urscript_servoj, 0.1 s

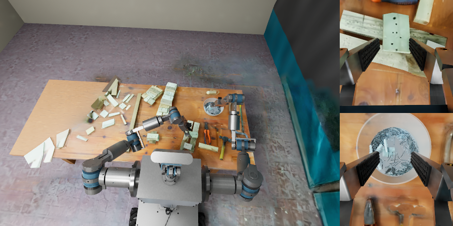R joints 156 -77 -101 -54 18 94 -1, 693 -354 101, 41 1 -91, 4 -100 0, 56. L joints -136 -112 153 -65 -42 81 17, 439 -140 75, -2 -41 -91, -100 -5 4, 53. Camera -159 -1 1385, 51 2 -86, 6 -100 1
servoj([2.7270, -1.3354, -1.7687, -0.9359, 0.3213, 1.6478, -0.0205]) # right
rq_move(103) # right
servoj([-2.3759, -1.9577, 2.6718, -1.1278, -0.7325, 1.4134, 0.3035]) # left
rq_move(111) # left

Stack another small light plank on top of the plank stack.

servoj([2.7208, -1.3317, -1.7679, -0.9313, 0.3286, 1.6449, -0.0336]) # right
rq_move(98) # right
servoj([-2.3231, -1.9292, 2.7056, -1.2601, -0.6236, 1.5226, 0.1129]) # left
rq_move(224) # left
